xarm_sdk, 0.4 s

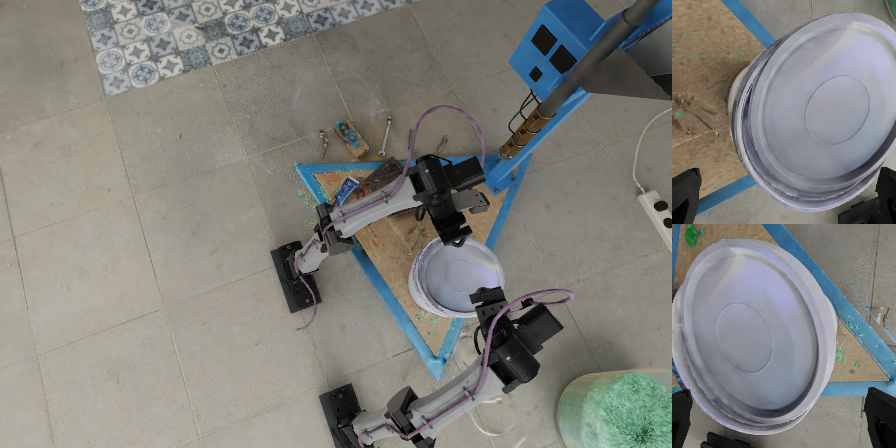R 392 -52 321, 29 39 -88, 3 -92 -39, 90. L 394 153 318, 29 -41 -86, -9 -91 41, 90. Camera 42 10 1262, 10 26 -96, 94 -35 0
right.set_servo_cartesian([391.9, -52.4, 321.4, -155.8, -15.8, -5.4])
right.set_gripper_position(849)
left.set_servo_cartesian([393.5, 153.2, 318.4, 154.8, -17.4, 2.5])
left.set_gripper_position(849)

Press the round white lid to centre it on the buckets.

right.set_servo_cartesian([388.4, -65.3, 312.7, -159.1, -13.7, -5.9])
right.set_gripper_position(850)
left.set_servo_cartesian([392.8, 169.4, 310.6, 160.0, -16.1, 3.1])
